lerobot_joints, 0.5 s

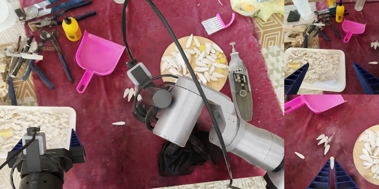R joints -34 -15 40 -100 -18 88 -62, 377 -24 52, 35 17 -92, 42 -91 0, 10. L joints 26 12 -4 -134 13 47 96, 338 231 106, 80 -10 -59, -15 -99 -3, 103. Camera 183 42 1028, 21 -5 -98, -22 -98 0
{"right_j1.pos": -34.4, "right_j2.pos": -15.2, "right_j3.pos": 39.8, "right_j4.pos": -99.9, "right_j5.pos": -17.8, "right_j6.pos": 88.0, "right_j7.pos": -62.0, "right_grip.pos": 10, "left_j1.pos": 26.1, "left_j2.pos": 11.8, "left_j3.pos": -4.3, "left_j4.pos": -133.7, "left_j5.pos": 13.1, "left_j6.pos": 46.5, "left_j7.pos": 95.9, "left_grip.pos": 100}

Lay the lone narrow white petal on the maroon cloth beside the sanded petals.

{"right_j1.pos": -35.8, "right_j2.pos": -12.5, "right_j3.pos": 48.4, "right_j4.pos": -97.6, "right_j5.pos": -15.2, "right_j6.pos": 86.0, "right_j7.pos": -54.2, "right_grip.pos": 8, "left_j1.pos": 26.1, "left_j2.pos": 11.8, "left_j3.pos": -4.3, "left_j4.pos": -133.7, "left_j5.pos": 13.1, "left_j6.pos": 46.5, "left_j7.pos": 95.9, "left_grip.pos": 100}
